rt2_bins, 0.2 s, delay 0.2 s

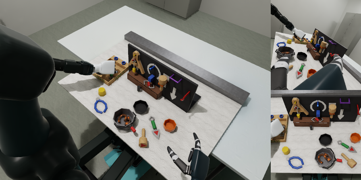R 382 -349 257, 48 88 -6, 83 -43 36, 95, tips -2 28 199, 4 137 199, -12 80 139, -35 88 135, -57 99 133. L 583 304 38, 44 38 -81, 72 -69 6, 42, tips -17 75 181, -7 169 173, 5 111 123, 28 117 119, 51 127 115. Camera 28 -422 942, 47 43 -77, 67 -74 0

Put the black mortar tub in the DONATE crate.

0 128 128 128 128 128 128 0 128 128 128 128 128 128 128 128 128 128 128 128 128 128 128 128 128 130 128 128 128 125 128 128 128 128 128 128 128 128 128 128 128 128 128 128 128
